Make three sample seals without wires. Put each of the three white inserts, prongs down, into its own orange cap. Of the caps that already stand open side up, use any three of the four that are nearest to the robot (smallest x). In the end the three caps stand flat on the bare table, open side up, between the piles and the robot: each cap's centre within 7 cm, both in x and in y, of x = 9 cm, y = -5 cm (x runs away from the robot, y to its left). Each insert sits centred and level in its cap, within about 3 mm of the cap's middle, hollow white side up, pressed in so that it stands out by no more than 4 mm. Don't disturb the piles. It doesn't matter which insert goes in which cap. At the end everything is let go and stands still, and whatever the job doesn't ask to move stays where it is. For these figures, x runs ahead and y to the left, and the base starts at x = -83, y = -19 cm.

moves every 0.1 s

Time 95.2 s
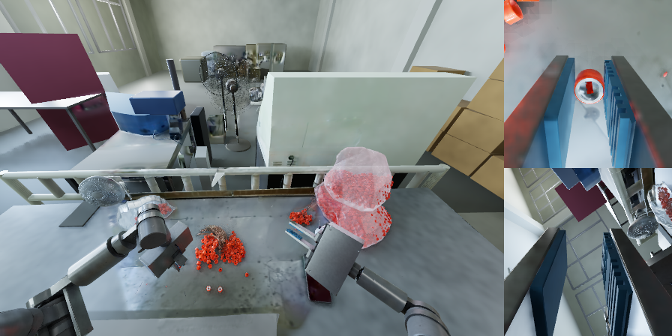C538 R529615323428506569463581455018e606631212 L437671316499600501449500414014e395619274 E500537

L539526465499502501500e539528473
L552527454e550531462
L555520452e552526457
L547510459501499498500e545518461
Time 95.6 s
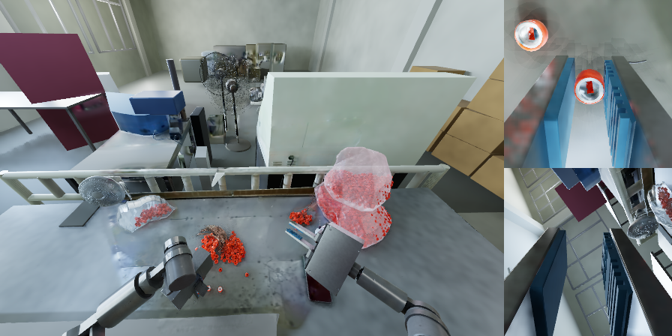C538 R529615323428506569463581455018e606631212 L457680298499600500448500415014e413629261 E500537

L531503473e529510473
L512501489e512503489
L502500499
hold
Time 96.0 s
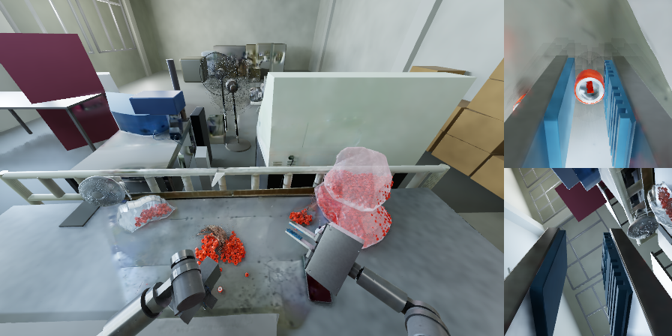C538 R529615323428506569463581455018e606631212 L463680293501600501448501414014e419631255 E500537

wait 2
L500502500
L500503500
L500504500
L500504500
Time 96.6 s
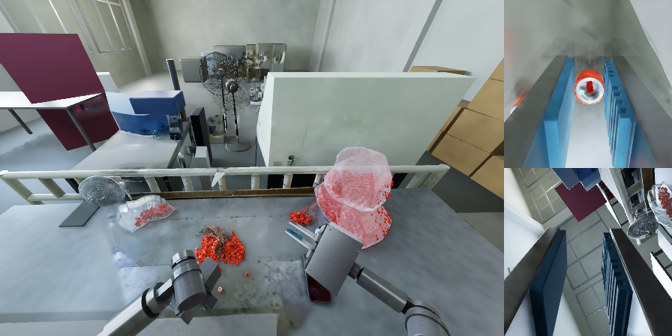C538 R529615323428506569463581455018e606631212 L463681293501600501448501414014e419631255 E500537

L500503500
L500503500
L500504500
L500504500
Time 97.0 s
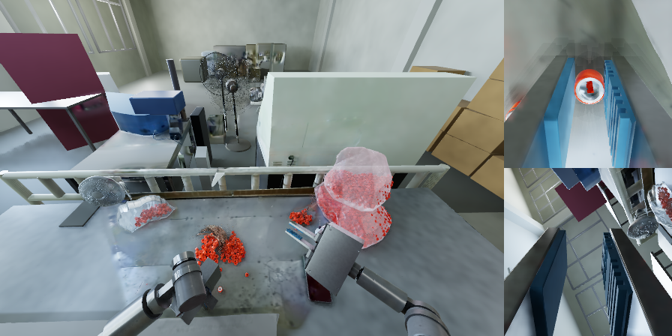C538 R529615323428506569463581455018e606631212 L463683293501600501449501414014e418632254 E500537

L500504500
L499503500
L499502500
L500503500e504501496
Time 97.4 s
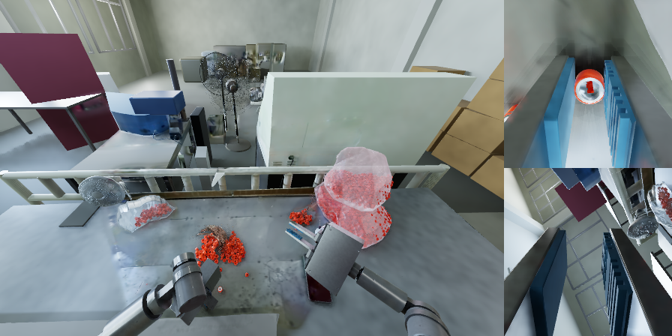C538 R529615323428506569463581455018e606631212 L463684293501600501449501414014e418632254 E500537

L500500500
L500500500
hold
hold
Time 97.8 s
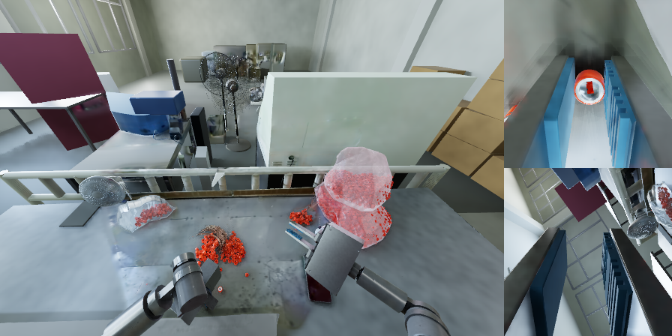C538 R529615323428506569463581455018e606631212 L463684293501600501449501414014e419632253 E500537

L500500500500500500514
L500501500500500500508
hold
hold
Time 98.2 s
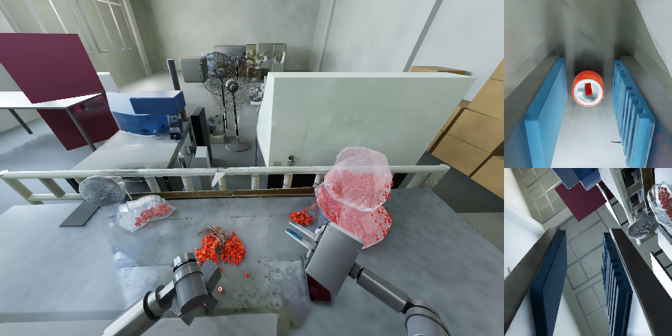C538 R529615323428506569463581455018e606631212 L463684293501600501449501414022e419632253 E500537

hold
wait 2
L500495500
L500491500
L499472500
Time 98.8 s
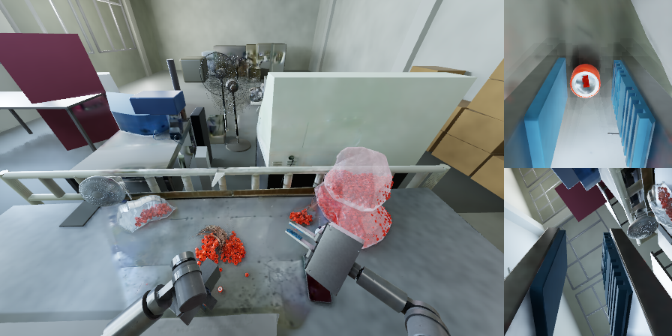C538 R529615323428506569463581455018e606631212 L462681293500600501449501414022e420631254 E500537

L500453500
L501447501
L501446501
L501469500
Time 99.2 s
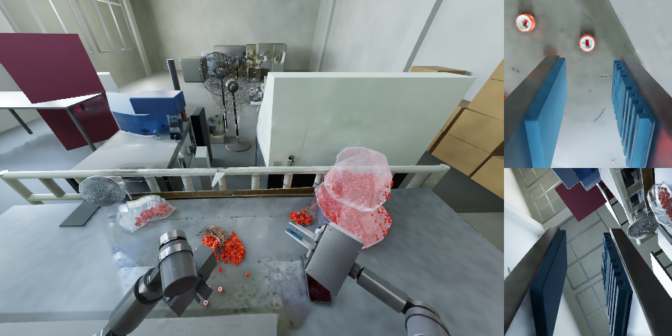C538 R529615323428506569463581455018e606631212 L462660293500600501449501414022e428627260 E500537

L501492500e499497508
Le495499505
hold
hold
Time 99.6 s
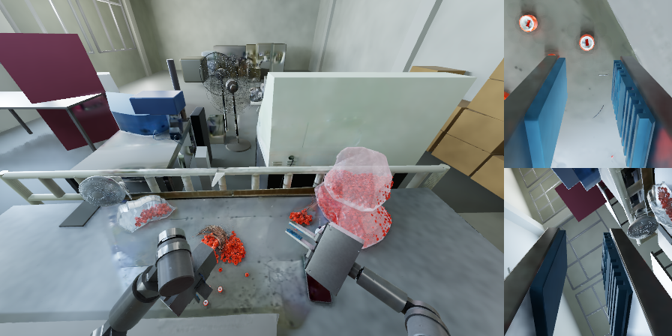C538 R529615323428506569463581455018e606631212 L462659293500600501449500414022e428627262 E500537

hold
hold
hold
hold
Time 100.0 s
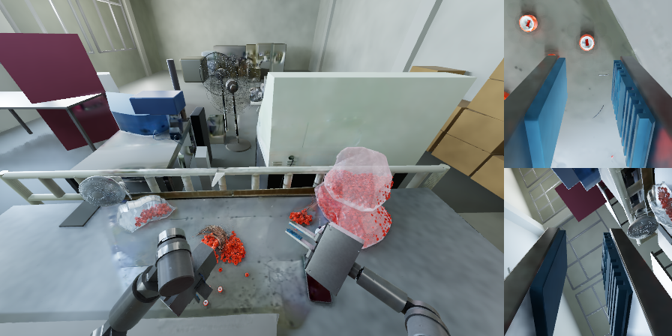C538 R529615323428506569463581455018e606631212 L462659293500600501449500414022e428627262 E500537

hold
hold
hold
hold
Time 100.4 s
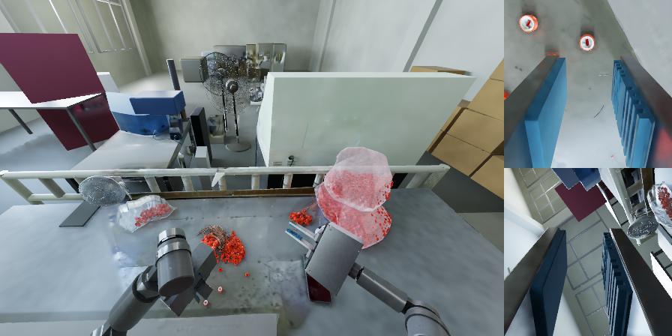C538 R529615323428506569463581455018e606631212 L462659293500600501449501414022e428627262 E500537

hold
hold
hold
hold
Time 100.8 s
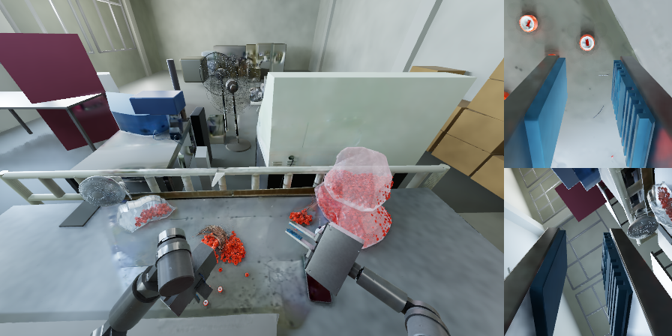C538 R529615323428506569463581455018e606631212 L462659293500600501449501414022e428627262 E500537

done
